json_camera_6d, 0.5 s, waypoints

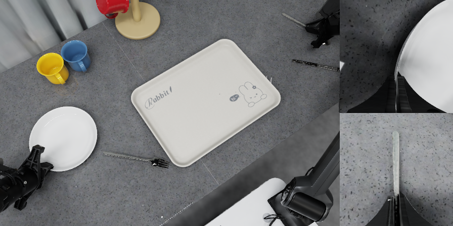R 457 -279 895, -40 -21 89, 65 -76 12, 5. L -325 143 719, 13 -15 98, 37 -91 -18, 4. Camera 746, 0 -37 -93
{"right": {"position": [0.457, -0.279, 0.895], "rotation": [-0.648, -0.621, -0.441, 0.645, -0.755, 0.116], "gripper": 0.005}, "left": {"position": [-0.325, 0.143, 0.719], "rotation": [-0.919, -0.389, 0.062, 0.372, -0.910, -0.185], "gripper": 0.004}}

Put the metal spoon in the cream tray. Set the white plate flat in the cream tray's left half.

{"right": {"position": [0.458, -0.280, 0.892], "rotation": [-0.652, -0.623, -0.432, 0.648, -0.754, 0.110], "gripper": 0.000}, "left": {"position": [-0.325, 0.139, 0.711], "rotation": [-0.919, -0.389, 0.060, 0.373, -0.910, -0.180], "gripper": 0.000}}
